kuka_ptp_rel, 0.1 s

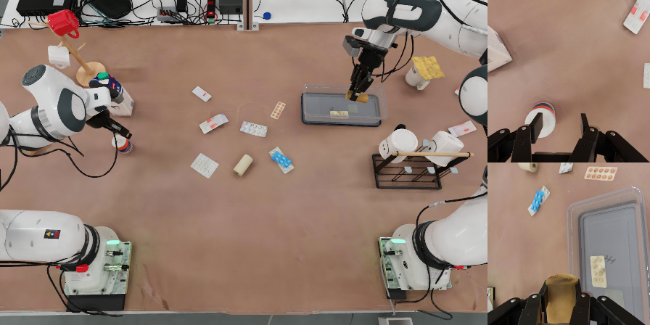R joints 13 29 -5 -100 21 99 -83, 508 -356 151, -48 24 -84, 86 -4 -51, 36. L joints -4 -11 -4 -161 -26 152 46, 380 458 125, 4 -22 -97, -50 -85 17, 55. Camera -85 18 1038, 36 1 -93, 0 -100 -2

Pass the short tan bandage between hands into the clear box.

R: PTP_REL {A1 0.06, A2 -0.35, A3 -0.40, A4 -0.63, A5 -1.74, A6 0.62, A7 -0.03}
R: GRIP(0.0)
L: PTP_REL {A1 2.04, A2 0.40, A3 -1.52, A4 0.16, A5 5.23, A6 -0.36, A7 -4.06}
L: GRIP(54.7)
